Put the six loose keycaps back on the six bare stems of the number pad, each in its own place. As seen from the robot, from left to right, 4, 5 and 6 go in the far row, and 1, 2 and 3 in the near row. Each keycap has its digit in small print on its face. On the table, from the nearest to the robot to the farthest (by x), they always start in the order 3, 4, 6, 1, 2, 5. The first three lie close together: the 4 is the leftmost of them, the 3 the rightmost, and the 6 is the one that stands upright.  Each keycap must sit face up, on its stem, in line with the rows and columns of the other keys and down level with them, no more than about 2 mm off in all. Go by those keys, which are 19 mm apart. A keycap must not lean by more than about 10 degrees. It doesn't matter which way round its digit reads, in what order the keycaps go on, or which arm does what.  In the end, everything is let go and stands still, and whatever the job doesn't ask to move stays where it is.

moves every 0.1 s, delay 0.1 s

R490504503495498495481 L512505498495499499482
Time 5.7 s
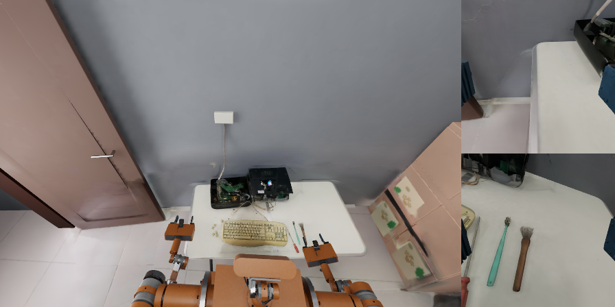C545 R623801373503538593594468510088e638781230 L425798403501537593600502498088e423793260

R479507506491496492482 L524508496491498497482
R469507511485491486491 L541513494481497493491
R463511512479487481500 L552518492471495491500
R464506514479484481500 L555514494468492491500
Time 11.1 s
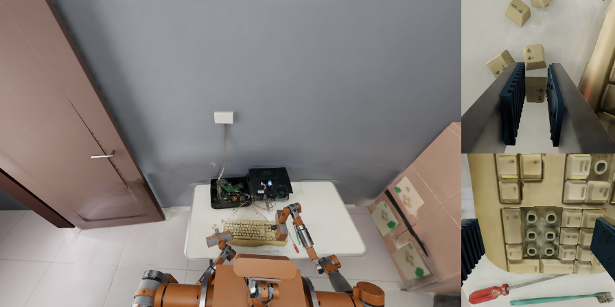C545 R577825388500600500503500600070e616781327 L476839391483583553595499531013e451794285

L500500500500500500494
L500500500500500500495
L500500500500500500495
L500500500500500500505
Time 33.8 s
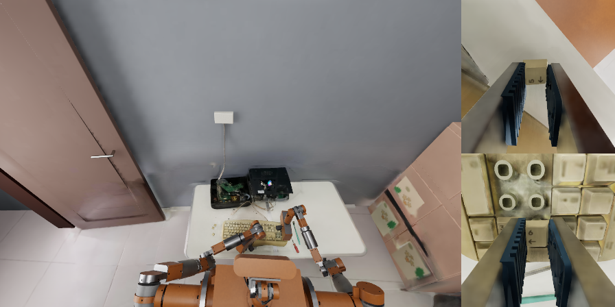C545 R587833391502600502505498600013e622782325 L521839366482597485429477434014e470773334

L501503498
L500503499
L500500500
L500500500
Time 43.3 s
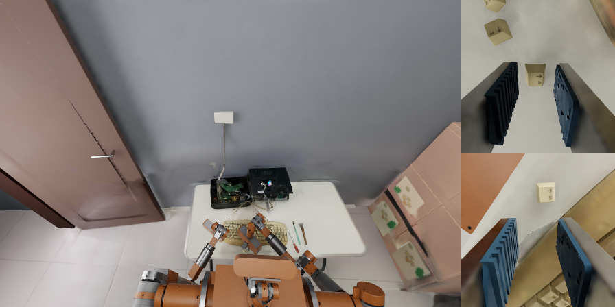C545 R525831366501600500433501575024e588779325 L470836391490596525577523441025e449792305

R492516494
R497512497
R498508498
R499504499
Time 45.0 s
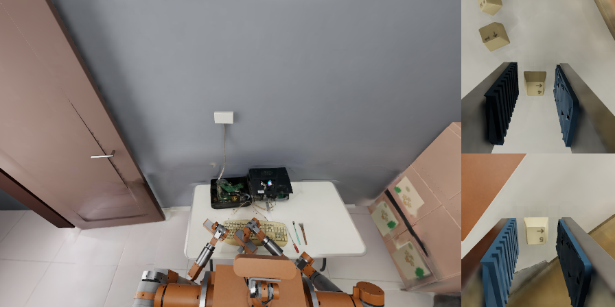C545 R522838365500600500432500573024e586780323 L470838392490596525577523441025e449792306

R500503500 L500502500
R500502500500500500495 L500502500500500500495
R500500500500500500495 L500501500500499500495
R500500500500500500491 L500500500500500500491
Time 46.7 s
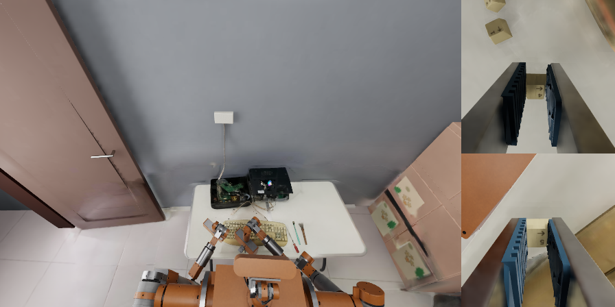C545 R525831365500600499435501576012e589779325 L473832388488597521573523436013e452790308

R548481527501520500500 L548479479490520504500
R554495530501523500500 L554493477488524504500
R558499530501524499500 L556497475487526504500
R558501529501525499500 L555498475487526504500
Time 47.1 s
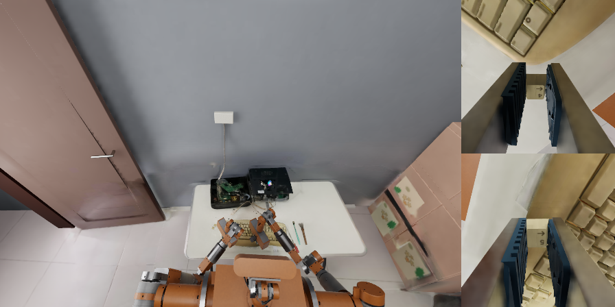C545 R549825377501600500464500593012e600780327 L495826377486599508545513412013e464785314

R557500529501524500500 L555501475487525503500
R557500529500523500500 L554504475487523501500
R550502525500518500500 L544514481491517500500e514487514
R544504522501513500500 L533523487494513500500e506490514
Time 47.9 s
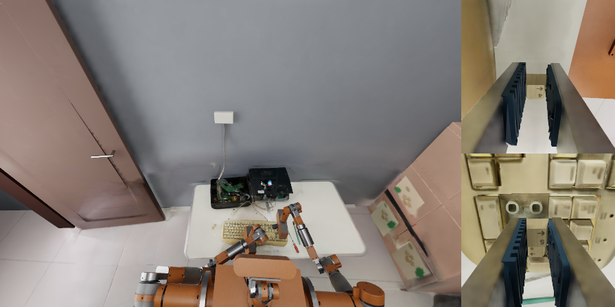C545 R582830391503600501504499600012e617780327 L523838364482598492506493400013e476776322

R502504500 L501504501e496499506
Le495500505
hold
hold
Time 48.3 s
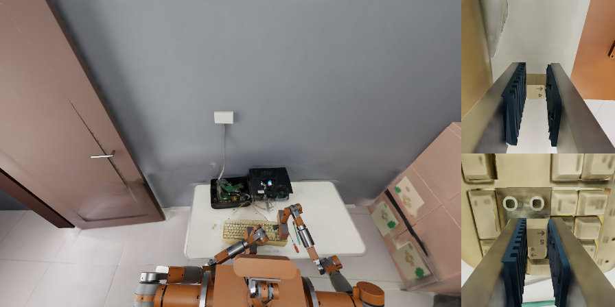C545 R582831391503600501504499600012e618781327 L524838364483598491505492400013e476776323

hold
R500502500 L500501500
R501503500
R502503499 L500501500
R502502500 L500502500
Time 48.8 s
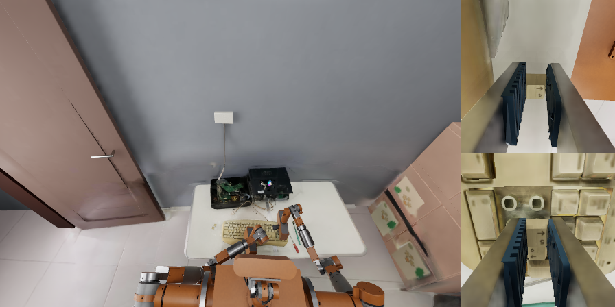C545 R582832391503600501504499600012e618781326 L524839364483598492505492400013e476776323

R501502500 L500503500
L500503500
L500502500e495500504
L500502500e495500505
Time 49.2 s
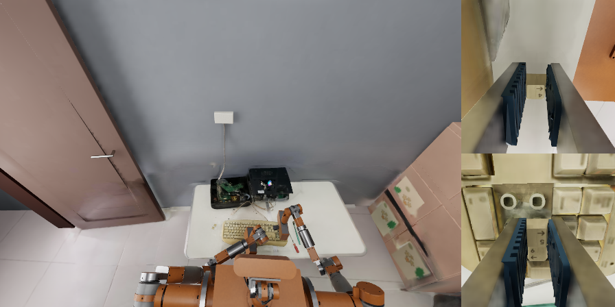C545 R583833391503600501504499600012e618781326 L524840364483598492506493400013e475776323

L499503501
L500500500
L500500500
hold
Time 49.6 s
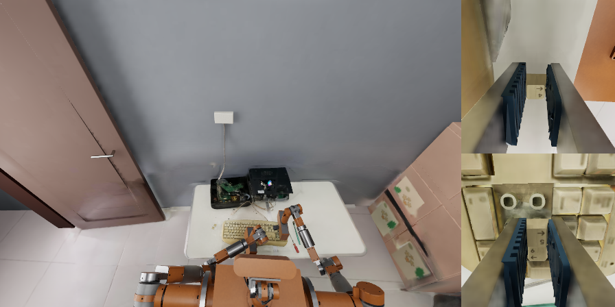C545 R583833391503600501504499600012e618781326 L524840365483598492505493400013e475776324

L500500500
L500499500
L500498499
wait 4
R500501500 L500500500500500500514
R500502500 L500500500500500500511
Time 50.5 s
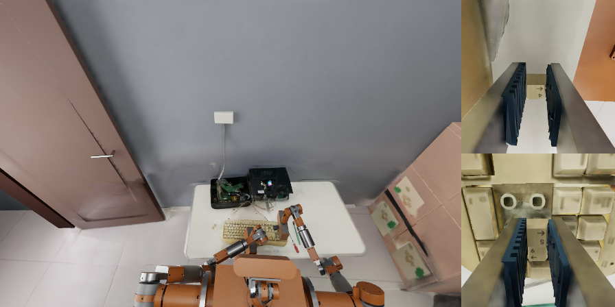C545 R583833391503600501504499600012e618781326 L524840365483598492505493400019e475776324

R500502500 L500500500500500500505
R500502500
R500502500
R500503500
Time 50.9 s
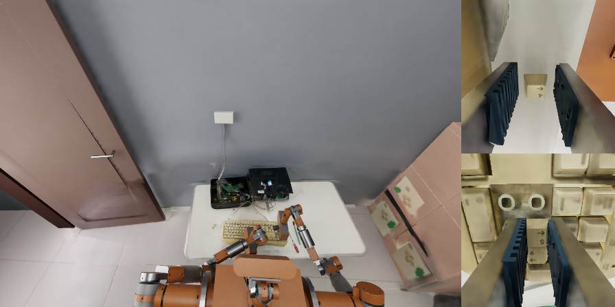C545 R583833391503600501504499600012e618781326 L524840365483598492505493400025e475776324

hold
hold
hold
hold
R500500500500500500514 L499489501
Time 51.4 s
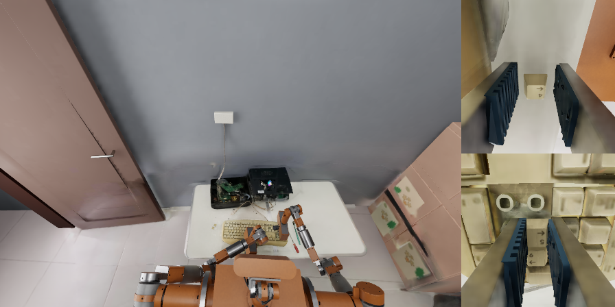C545 R583834391502600501504499600012e618781326 L524840365483598492505493400025e474776324

R500500500500500500507 L498478501500499500500
R500495500 L486471510502489501500
R500491499 L473467520504481503500
R500494500500500500487 L462479527505474504500
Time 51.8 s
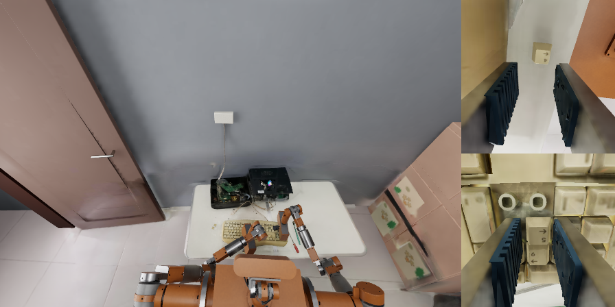C545 R583833390503600501504499600019e618781326 L517828369481598492521496402025e473776326

R500499501500500500487 L456492531506469504500
R500502501 L454498531506468505500e479500515
R500504500 L454499530506466505500e479499516
R500504500 L453499531507466506500
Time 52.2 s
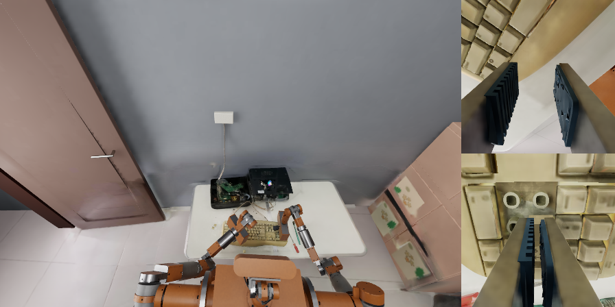C545 R583833391503600501504499600003e618781326 L498826383479597491566507425025e467775331

R500504500 L454500531507467506500
R500502500 L454503531507469505500
L454506530507471504500
R497489498500500500521 L463513523505479503500
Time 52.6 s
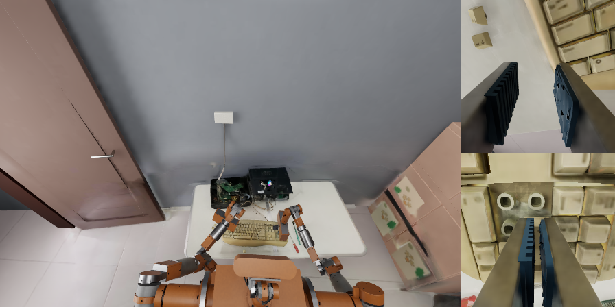C545 R583834391503600501504499600003e618781326 L479827397476597491592520466025e461774336

R494477497500500500521 L472518516503486503500
R473479488500499501512 L482517508501492502500
R453485478 L489514503
R444492473500498501500 L493510501
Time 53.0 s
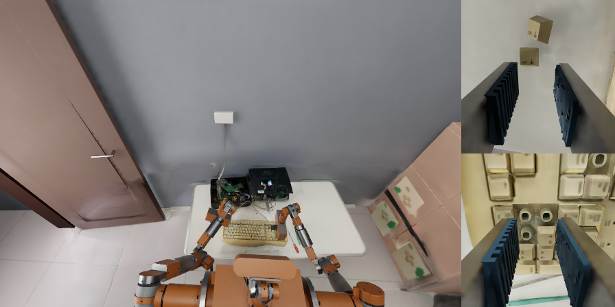C545 R572826386502600501503499600024e612781326 L470834402475596491595523479025e457774339

R442498472 L495507500
R442500471500498501500 L498504500
R442499471500497501500
R442500471499497501500
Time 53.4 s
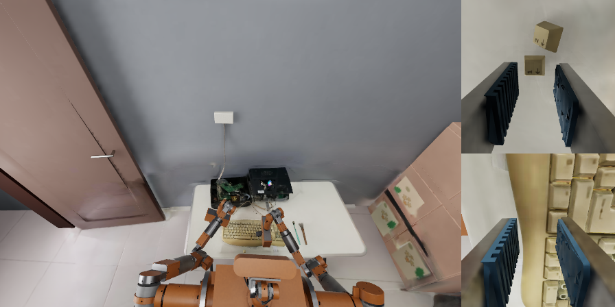C545 R547825375501600501500499600024e596782323 L469836402474596491595523479025e456774339

R442502471
R451510475
R460518479500498501500
R476520487
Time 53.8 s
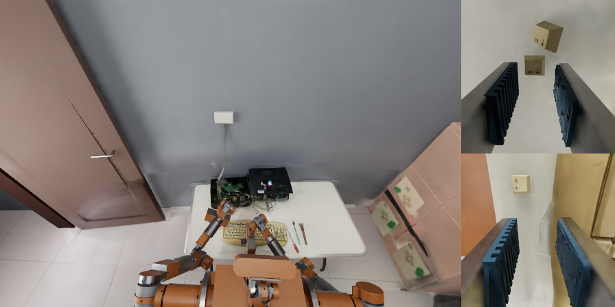C545 R525830366500600500498500600024e582781318 L469836402474596491595523479025e456774339

R488519492
R495514496
R497509498
R499504499
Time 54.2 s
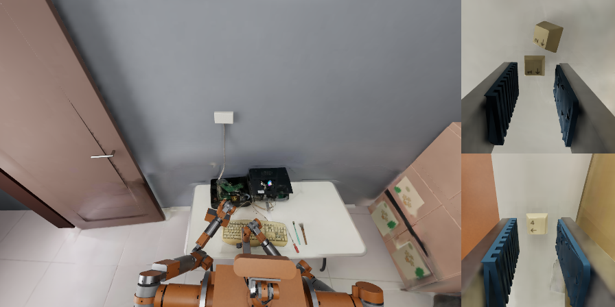C545 R522836364500600500497500600024e580781315 L469836402474596491595523479025e456774339

hold
hold
hold
R501502500 L499501501
R501503501 L499503501
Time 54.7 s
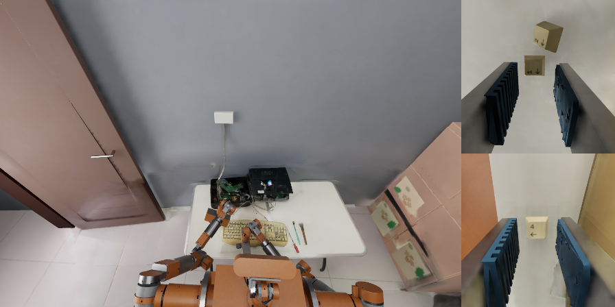C545 R522836363500600500497500600024e580782315 L469836402475596491595523479025e456774339

R501503501 L499503501
R501503500 L499502501
R501503500 L499503501
R501502501 L499503500
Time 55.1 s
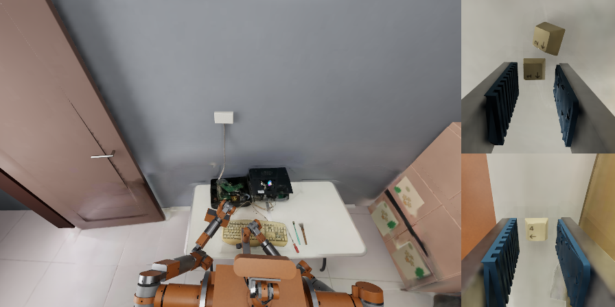C545 R522838364500600500497500600024e580782315 L469838402474596491595523479025e456774339

R501503500 L498503500
R501504500 L499503500
R500503500 L499502499
R500502500 L499502500
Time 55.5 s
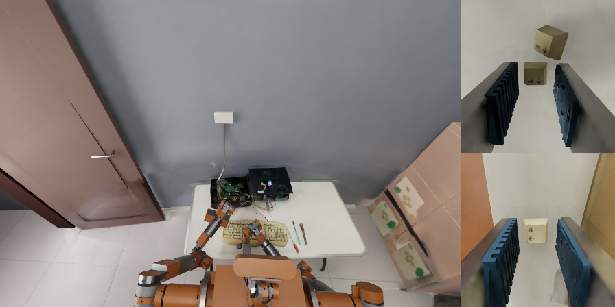C545 R522839364500600500498500600024e580782315 L468839402474596491595523479025e455775339

R500502500 L500503500
R500501500500500500495 L500501500500500500495
R500501500500500500495 L500500500501500500495
R500500500500500500491 L500500500501500500491
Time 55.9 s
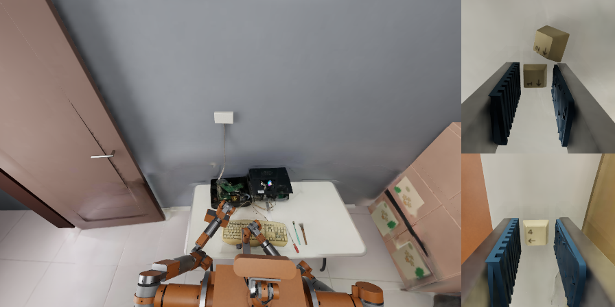C545 R522839364500600500498500600020e580782314 L468839402475596491595523479020e455775338

R500500500500500500491 L500501499500500500491
R500500500500500500493 L500500500500500500493
R500500500500500500494 L500500500500500500494
R500500500500500500495 L500500500500500500495
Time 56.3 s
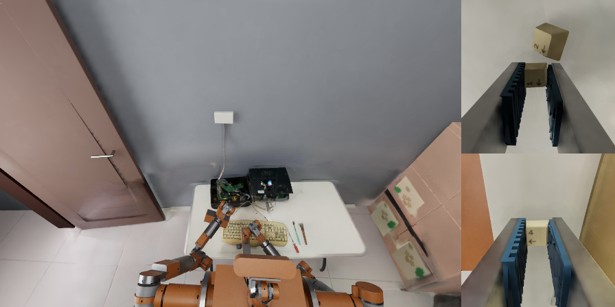C545 R522839364500600500498500600013e580782315 L468840402475596491595523479014e455775338

R500500500500500500495 L500500500500500500495
R500500500499500500505 L500500500500500500505
hold
hold
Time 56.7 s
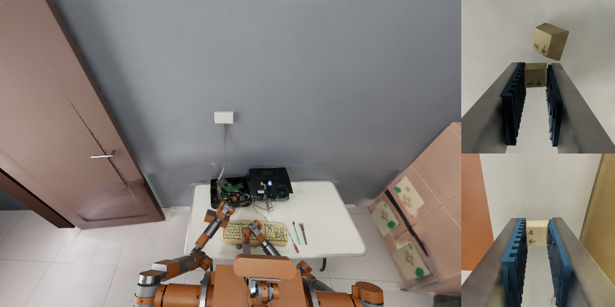C545 R522839364500600500498500600013e580782315 L468840402475596491595523479014e455775338

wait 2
R501488500 L504488500
R502476501 L508475500500500499500
R517470511 L524469489502503495500
R531466520501501500500 L538467478503506492500
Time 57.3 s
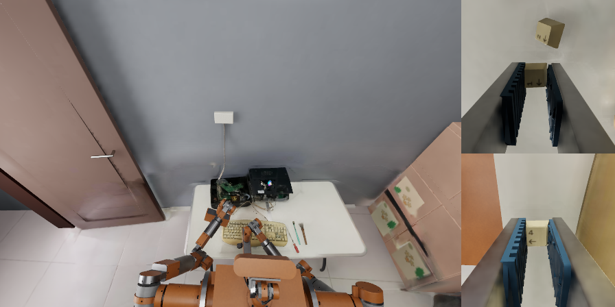C545 R525831364500600498497502600013e583781317 L472830401477597493595521478014e458776335

R543479528502503499500 L548482469504507490500
R550493531 L553496465506508489500
R554498531501502499500 L554501462506509488500
R554500532501503499500 L554501462506509487500
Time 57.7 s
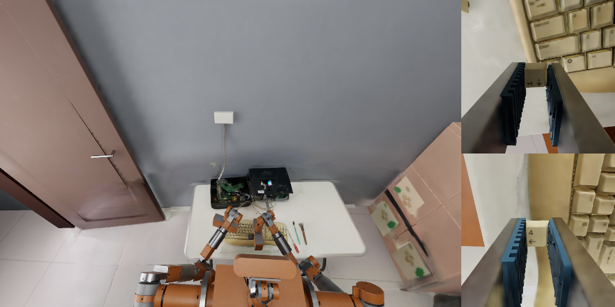C545 R546826376502600500500500600013e594781323 L494826385493600502594507467014e464782321

R553500532500503499500 L553504462506509488500
R553500531500503499500 L553506462506508490500e502513464
R546503527 L543516467504506492500e495512470
R540505522 L533526474503505494500
